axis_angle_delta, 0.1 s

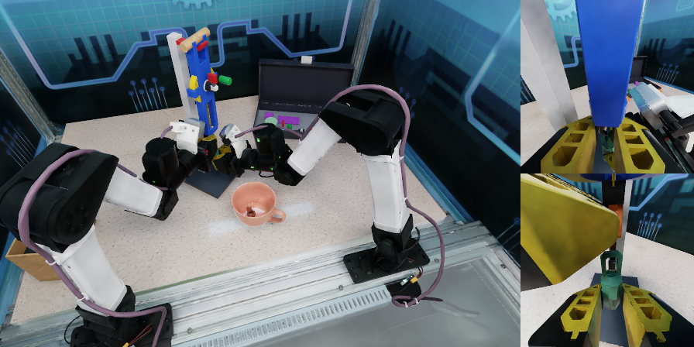R 373 38 103, 57 78 -24, 81 -59 0, 23. L 372 50 177, 76 -64 -6, -64 -76 0, 17. Camera -225 73 694, 64 -17 -75, -26 -96 0

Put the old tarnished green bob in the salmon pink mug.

right position: 0.0 0.0 0.1; rotation: 0.69 0.71 0.13 0.3; gripper: 0.0
left position: 0.0 0.0 0.0; rotation: -0.98 0.17 0.07 0.1; gripper: 0.0
